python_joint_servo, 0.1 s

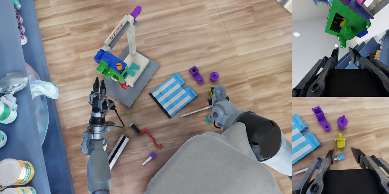R joints -108 71 41 103 54 -25 41, 132 -485 68, 22 -44 -87, -68 -71 19, 51. L joints 43 -82 16 -46 96 31 -73, 499 -94 384, 45 -64 62, 86 13 -49, 33. Camera 116 44 1433, 19 -20 -96, -72 -69 0
right.servo_j([-1.893, 1.247, 0.708, 1.805, 0.942, -0.431, 0.720])
right.gripper.move(0.051)
left.servo_j([0.755, -1.440, 0.288, -0.796, 1.668, 0.535, -1.266])
left.gripper.move(0.033)

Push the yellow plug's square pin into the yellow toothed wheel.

right.servo_j([-1.763, 1.253, 0.582, 1.762, 0.922, -0.440, 0.961])
right.gripper.move(0.050)
left.gripper.move(0.032)
